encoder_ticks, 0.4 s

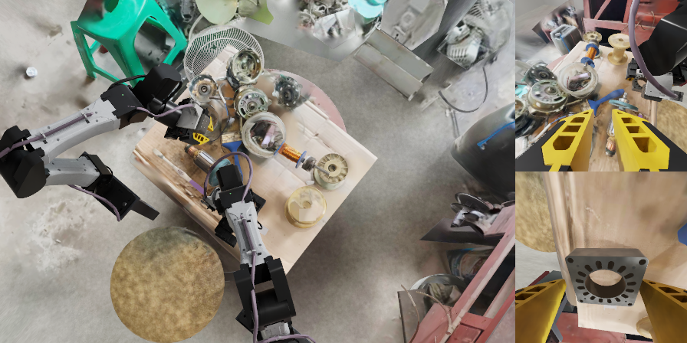R joints 56 107 68 -56 -1 -39, 167 -54 20, -6 -5 -100, 99 10 -6, 93. L joints -11 72 48 -31 44 43, 271 139 165, 27 -77 -58, -94 -35 1, 22. Camera 90 -172 1304, 16 13 -98, 63 -77 0
2687,3264,2821,1413,2042,1602,93,1918,2863,2597,1698,2553,2537,22

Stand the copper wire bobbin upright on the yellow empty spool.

2646,3240,3045,1224,2092,1557,94,1918,2863,2597,1698,2553,2537,22
